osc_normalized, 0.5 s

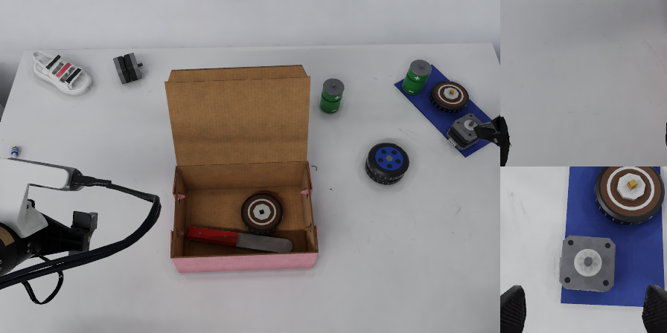R 430 -387 99, 48 28 -83, 54 -84 3, 64. L 232 269 168, 61 -5 -79, -14 -99 -4, 88. Camera 5 1 706, 49 2 -87, 1 -100 -2

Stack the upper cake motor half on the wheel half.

[-0.001, 0.003, -0.002, -0.007, -0.002, -0.005, -0.42, 0.000, 0.000, 0.000, 0.000, 0.000, 0.000, -1.00]
